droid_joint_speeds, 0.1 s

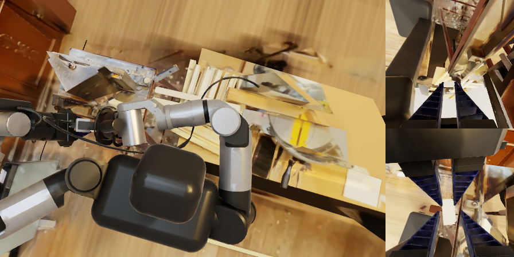R joints -113 -11 72 -99 -90 48 -78, 141 290 233, -17 63 -76, 97 25 -1, 43. L joints 93 64 83 -138 137 66 -6, 132 315 237, 15 -44 -88, 95 31 0, 23. Camera 153 -55 1312, 7 2 -100, 27 -96 0

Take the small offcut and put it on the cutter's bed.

[0.02, -0.09, 0.01, -0.08, 0.00, -0.01, -0.01, 0.58, 0.00, -0.01, -0.03, 0.07, 0.00, 0.03, 0.05, 1.00]
